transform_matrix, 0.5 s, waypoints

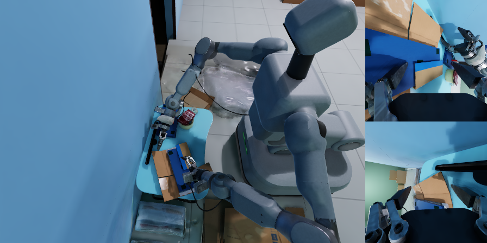R 580 94 58, 28 85 -45, 16 -50 -85, 101. L 436 187 63, 58 -54 -61, 20 -63 75, 101. Camera 433 573 1082, 0 -55 -83, -100 -1 0
right matrix: 0.946 0.156 0.283 0.580 -0.172 -0.500 0.849 0.094 0.273 -0.852 -0.446 0.058; gripper: 0.101
left matrix: 0.790 0.196 0.580 0.436 0.554 -0.633 -0.541 0.187 0.262 0.749 -0.609 0.063; gripper: 0.101

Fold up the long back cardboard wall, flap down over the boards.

right matrix: 0.960 0.162 0.230 0.563 -0.121 -0.501 0.857 0.112 0.254 -0.850 -0.462 0.050
left matrix: 0.795 0.209 0.569 0.431 0.552 -0.639 -0.536 0.188 0.251 0.740 -0.624 0.056
